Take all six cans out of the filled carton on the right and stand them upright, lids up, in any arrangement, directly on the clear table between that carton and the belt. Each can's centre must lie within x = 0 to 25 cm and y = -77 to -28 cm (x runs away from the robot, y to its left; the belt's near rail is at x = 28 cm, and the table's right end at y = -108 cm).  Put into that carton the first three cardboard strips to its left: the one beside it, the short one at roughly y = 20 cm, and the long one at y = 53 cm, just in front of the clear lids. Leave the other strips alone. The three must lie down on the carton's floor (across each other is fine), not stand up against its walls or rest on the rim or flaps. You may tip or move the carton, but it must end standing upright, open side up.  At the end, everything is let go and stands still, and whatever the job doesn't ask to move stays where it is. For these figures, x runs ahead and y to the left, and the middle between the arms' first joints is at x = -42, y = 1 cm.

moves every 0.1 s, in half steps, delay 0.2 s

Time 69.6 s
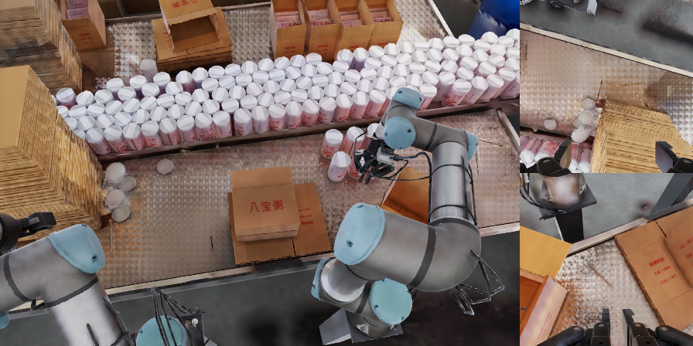C561 R581770385485594470402491520017 L378687316484593534409500458087

R463612424543412489500
R486626443540416495500
R507626461535426500500
R519622473530436503500
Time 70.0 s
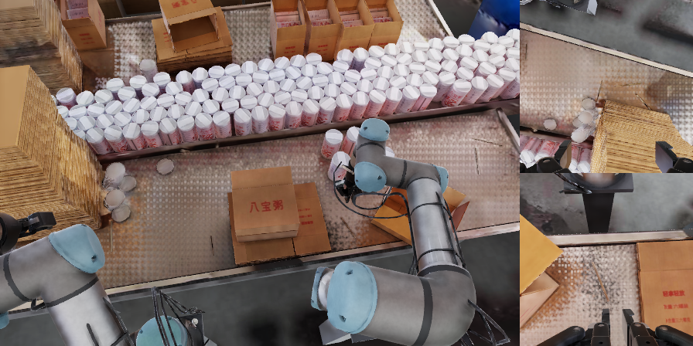C561 R573782374499599485402496481017 L378687316484593534409500458087

R523600484524450504500
R520582489520462504500
R515554495512476502500
R509532496508486501500
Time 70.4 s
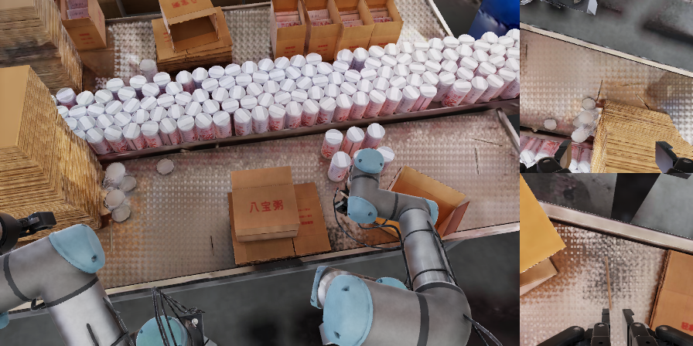C561 R575796371500600496410499456017 L378687316485593534409500458087

R505518497504492501500
R502510498
R502504500
R502502500
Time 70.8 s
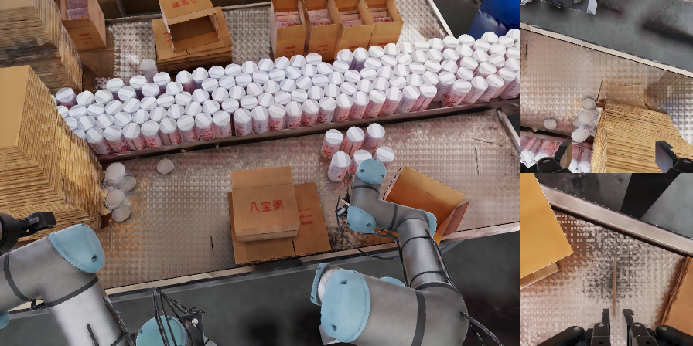C561 R576799371500600499413500451017 L378687317484593534409500458087

hold
hold
hold
hold
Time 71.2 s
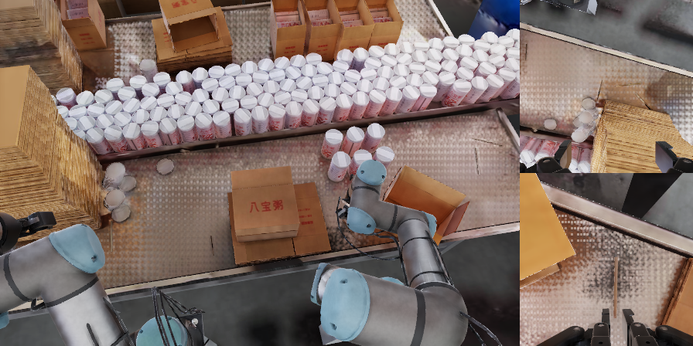C561 R577800371500600500413500450017 L378687317484593534409500458087

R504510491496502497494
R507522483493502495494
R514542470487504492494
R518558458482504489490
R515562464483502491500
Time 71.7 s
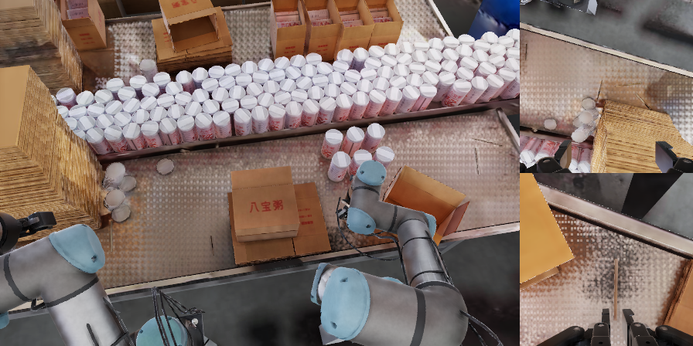C561 R577801370501600498413500451013 L378687317484593534409500458087

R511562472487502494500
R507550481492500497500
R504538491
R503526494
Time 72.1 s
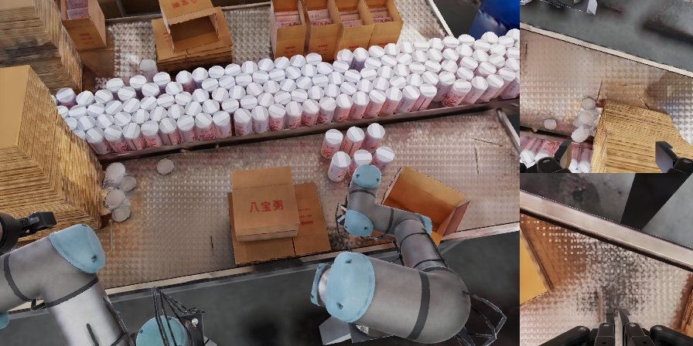C561 R579809366504600492412500452006 L378687317484593534409500458087

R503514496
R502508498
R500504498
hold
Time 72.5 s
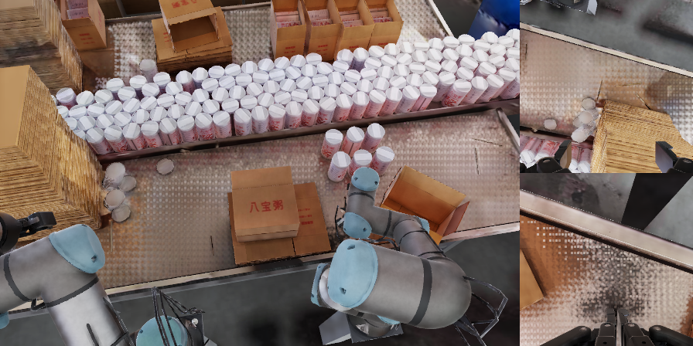C561 R579811365505600491412500452006 L378687317484593534409500458087

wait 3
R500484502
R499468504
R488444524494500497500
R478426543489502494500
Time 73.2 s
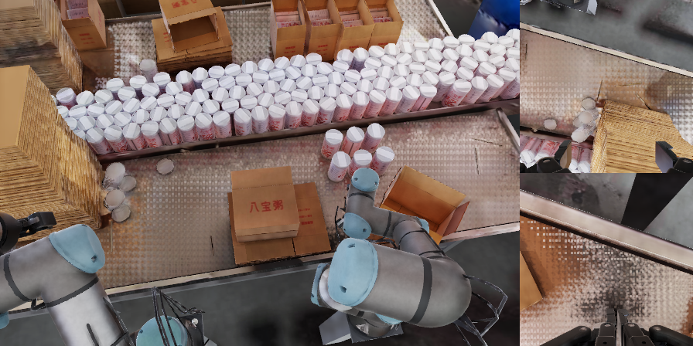C561 R579811365505599491412500452006 L378687317484593534409500458087

R486436579480500488500
R497452607472500485500
R519472611472500485500
R537486608474500485500
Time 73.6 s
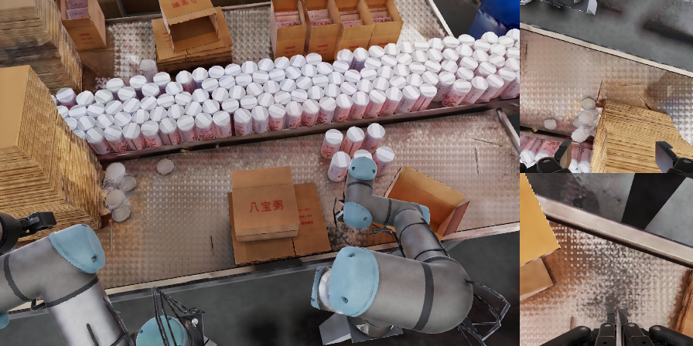C561 R577804371508599485412500452006 L378687317484593534409500458087

R541494587480500488500
R541498568485500491500
R530498546491500494500
R519498528494500497500
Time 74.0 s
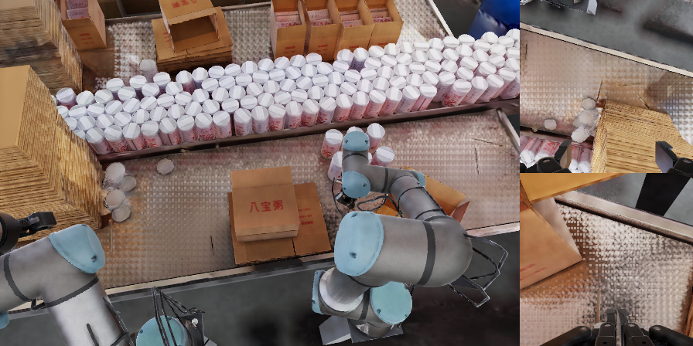C561 R581802383513596475412500452006 L378687316484593534409500458087

R511498516
R507498507
R503500505
hold
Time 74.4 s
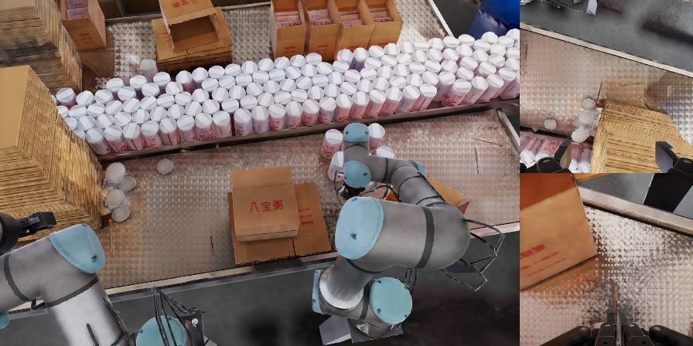C561 R584802386515595473412500452006 L378687316484593534409500458087

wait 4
R501516494500500500508
R502530490500500500508
R502546488500500500508
R502558488500500500508
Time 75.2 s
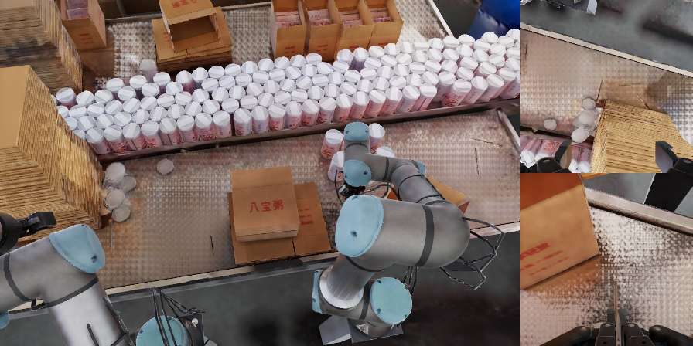C561 R584803387515595473412500452006 L378687316484593534409500458087

R501552492
R501544494
R499530496
R498518498
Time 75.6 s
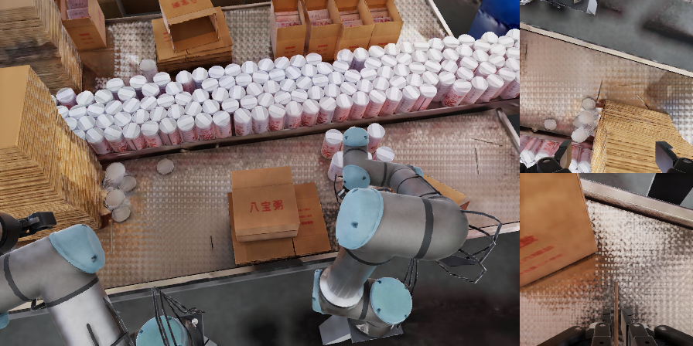C561 R584809386515595473412500452015 L378687316484593534409500458087

R498510498
R498504498
hold
hold
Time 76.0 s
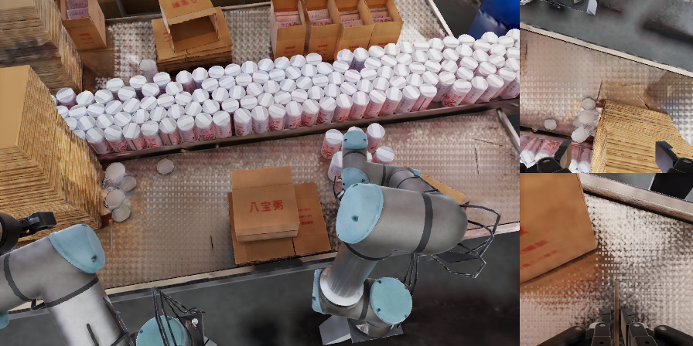C561 R584811385515595473412500452015 L378687316484593534409500458087

hold
R498502498
R496502497
hold
hold
hold
hold
R500502500
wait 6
R500502500
hold
hold
hold
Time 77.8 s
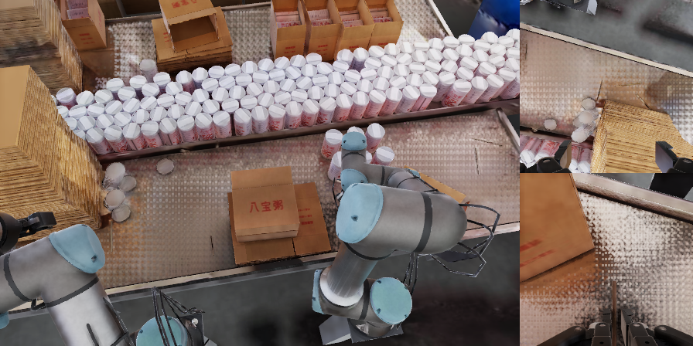C561 R584812385515595473412500452015 L378687316484593534409500458087

hold
hold
R500502500
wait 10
R500502500
hold
hold
hold
hold
hold
hold
R500500500
R500500500500500500485
R500500500500500500485
R500500500500500500485
hold
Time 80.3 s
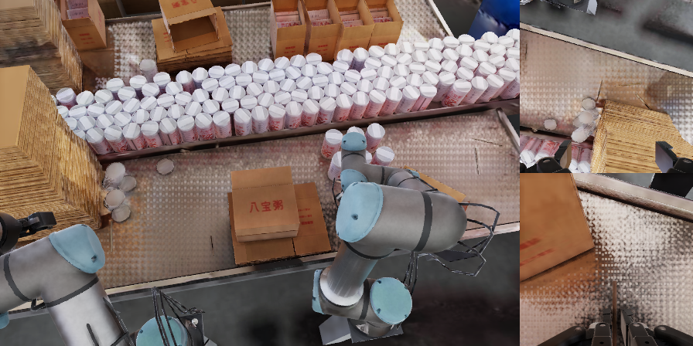C561 R584812385515595473412500452014 L378687316484593534409500458087

R500500500500500500493
hold
hold
hold
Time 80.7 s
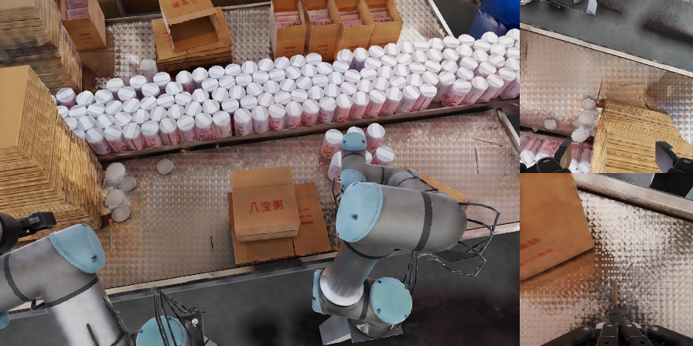C561 R584812385515595473412500452003 L378687316484593534409500458087

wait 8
R496484499
R490470498
R482436497
R478406498502502500497
R484368497504508499497
R492338497506512499497
R501314494507516497497
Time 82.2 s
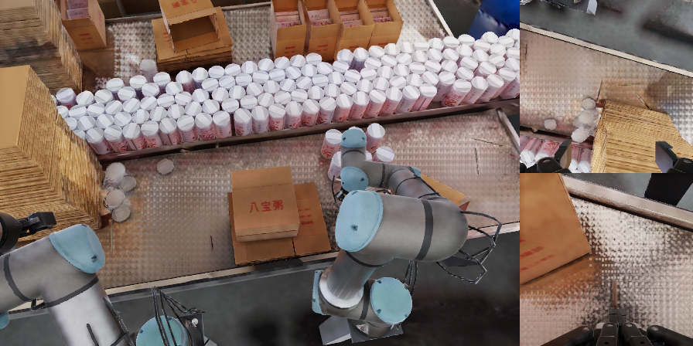C561 R582804384514595473412500453003 L378687316484593534409500458087

R509300494509518497497
R524294490511522498497
R535292488513526498497
R569310478517536497497
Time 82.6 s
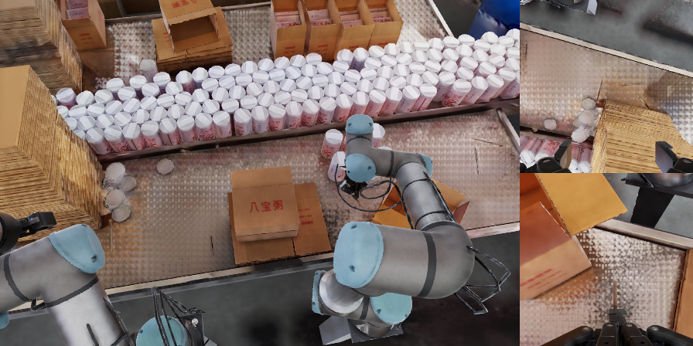C561 R582782384514596474409502459003 L378687316484593534409500458087

R599328469521546496497
R636374457525556494497
R663412450528564493497
R670450449528564493497
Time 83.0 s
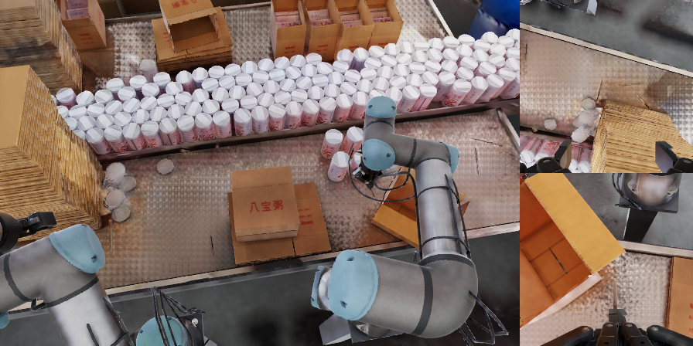C561 R591760382511597479404505474003 L378687316484593534409500458087

R670478447527564495497
R651494454523556494497
R633500459521548496497
R603504468517536497497
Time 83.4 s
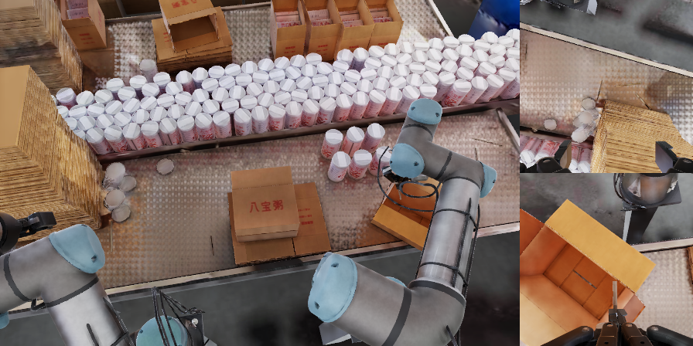C561 R611754376509599488400509501003 L378687316484593534409500458087

R580504476513528496497
R552502483509518497497
R532500490504512499497
R517500495502506498497
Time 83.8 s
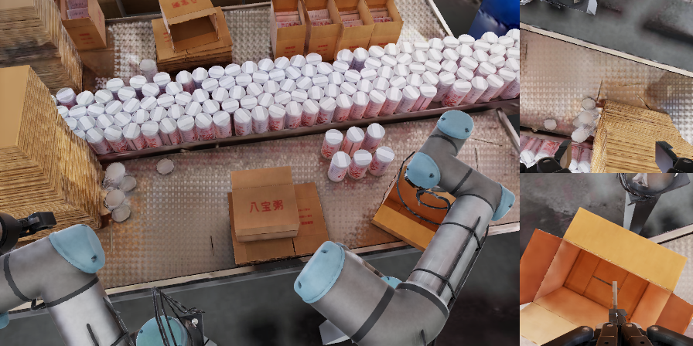C561 R623755372509599493402510517003 L378687316484593534409500458087

R509500497
hold
hold
hold
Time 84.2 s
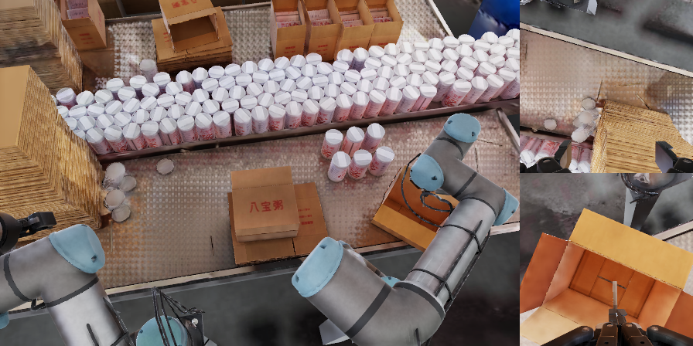C561 R625755371509599494402510519003 L378687316484593534409500458087

hold
R500516500499498504497
R500534502499498508497
R502574502499496514497
R501610504499496516497
R502652498499496514497
R501684494498496510497
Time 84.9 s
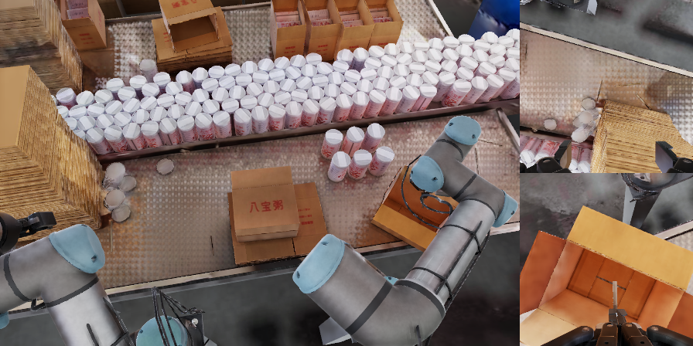C561 R626760372506600494402507519003 L378687316484593534409500458087

R502694490499498506497
R500692488
R500668488
R498646489
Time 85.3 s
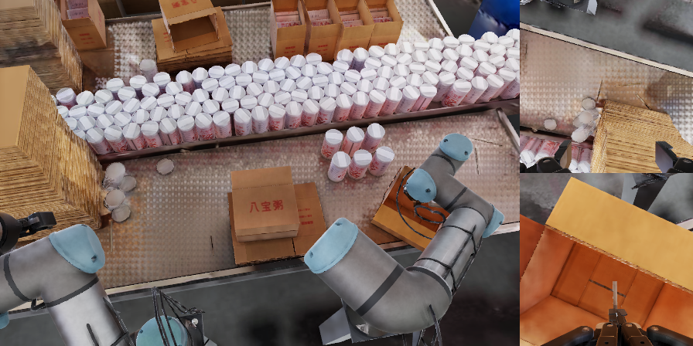C561 R627782371503600493402504517003 L378687316484593534409500458087

R497612491
R497588493
R499558496
R498536498
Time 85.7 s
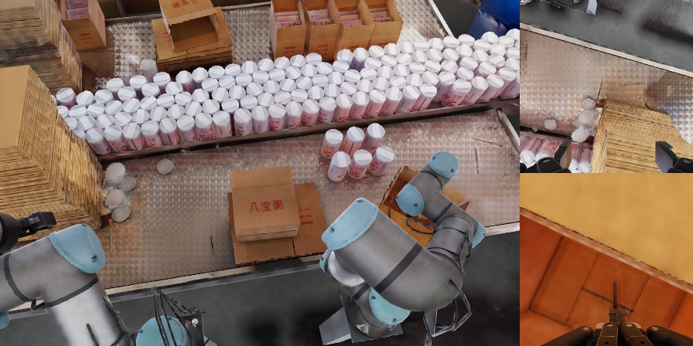C561 R627798370502600493402504517003 L378687316484593534409500458087

R498520500
R498510500
R498504500
hold
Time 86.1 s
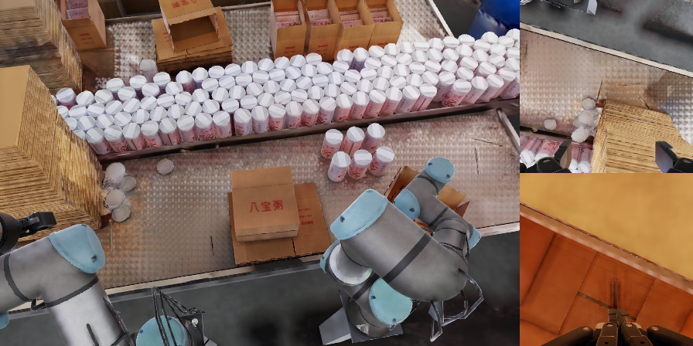C561 R627803370502600493402503517003 L378687316484593534409500458087

hold
hold
hold
R500498500500500500514
R500498500500500500514
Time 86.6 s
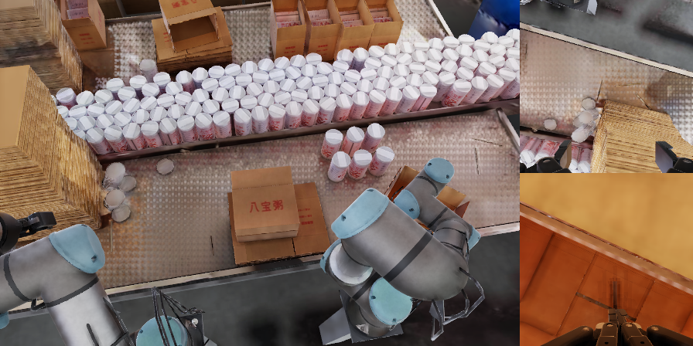C561 R626803369502600493402503517003 L378687316484593534409500458087

R502482502500500500514
R501464504500500500514
R501428506500500500508
R499396508
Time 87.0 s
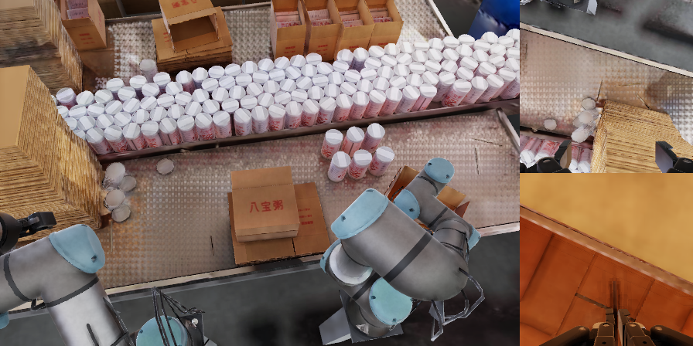C561 R626802369502600493402503517017 L378687316484593534409500458087

R498356510
R496324511
R492300513
R486286512
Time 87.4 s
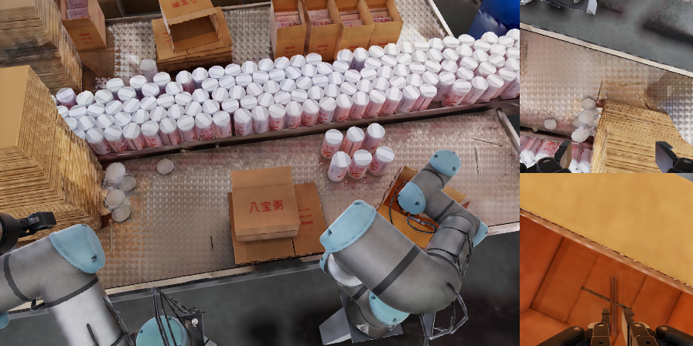C561 R626789371502600493402503517017 L378687316484593534409500458087

R442308504502498500500
R399332496502496500500
R352386486502492500500
R319432476502490500500
